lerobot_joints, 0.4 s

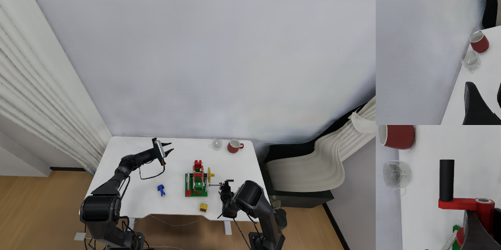R joints 49 122 -26 59 -52 85, 294 -185 119, 76 -13 -63, -64 -2 -77, 19. L joints 3 93 -53 81 -52 -21, 406 143 382, 58 -77 -27, -75 -38 -54, 24. Camera -63 62 1103, 66 -1 -75, 1 -100 2
{"right_j1.pos": 49.1, "right_j2.pos": 122.4, "right_j3.pos": -26.0, "right_j4.pos": 59.3, "right_j5.pos": -52.3, "right_j6.pos": 84.7, "right_grip.pos": 19, "left_j1.pos": 3.0, "left_j2.pos": 93.1, "left_j3.pos": -53.1, "left_j4.pos": 80.8, "left_j5.pos": -51.7, "left_j6.pos": -20.7, "left_grip.pos": 24}

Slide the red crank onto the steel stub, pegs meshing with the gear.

{"right_j1.pos": 50.3, "right_j2.pos": 123.2, "right_j3.pos": -27.6, "right_j4.pos": 62.1, "right_j5.pos": -53.6, "right_j6.pos": 82.9, "right_grip.pos": 0, "left_j1.pos": 3.0, "left_j2.pos": 93.1, "left_j3.pos": -53.1, "left_j4.pos": 80.8, "left_j5.pos": -51.7, "left_j6.pos": -20.7, "left_grip.pos": 25}
